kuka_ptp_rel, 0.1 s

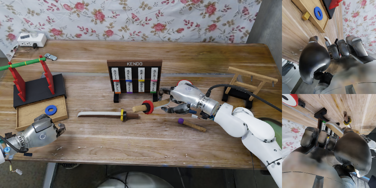R joints -60 -52 -10 -103 -28 30 9, 489 -114 154, 3 78 -63, -89 -27 -38, 24, tips 32 -142 244, 31 -176 244, 29 -143 144, 51 -138 138, 63 -148 117. L joints 104 67 -19 -111 107 -10 30, 425 324 81, 74 15 -66, 39 -89 23, 34, tips -46 147 230, -43 191 229, -14 157 133, 6 160 130, 24 168 117. Camera 32 -28 877, 57 0 -82, -1 -100 0

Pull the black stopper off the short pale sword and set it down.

R: PTP_REL {A1 2.02, A2 1.08, A3 -0.80, A4 4.40, A5 0.79, A6 4.15, A7 -2.34}
R: GRIP(5.2)
L: PTP_REL {A1 -0.60, A2 -0.45, A3 -0.14, A4 -1.04, A5 -3.32, A6 -1.37, A7 -0.62}
L: GRIP(40.8)
L: SET_thumb({thumb_x -0.6, thumb_y -1.1, thumb_z 0.3})
L: SET_index({index_x -0.6, index_y 1.5, index_z 0.3})
